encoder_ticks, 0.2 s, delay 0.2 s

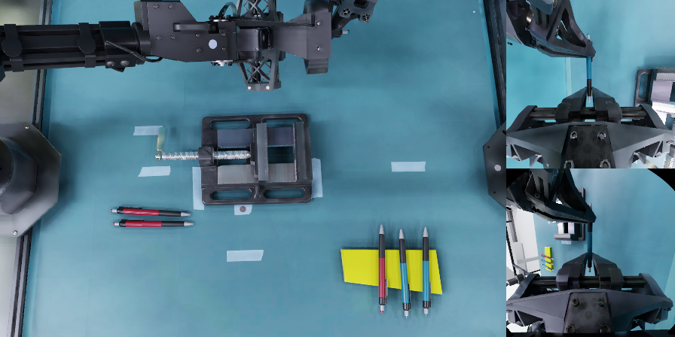R joints -46 21 2 35 78 -54, 216 -100 127, -49 32 -81, 86 3 -51, 8. L joints 16 19 5 33 39 -2, 208 -20 125, 47 -37 -80, -87 -2 -50, 8. Camera -156 1 782, 22 3 -98, -1 -100 -4
1520,2287,2075,2446,2941,1433,8,2225,2264,2106,2429,2495,2028,8

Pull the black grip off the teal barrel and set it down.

1513,2287,2074,2437,2941,1437,0,2232,2249,2125,2429,2503,2025,0
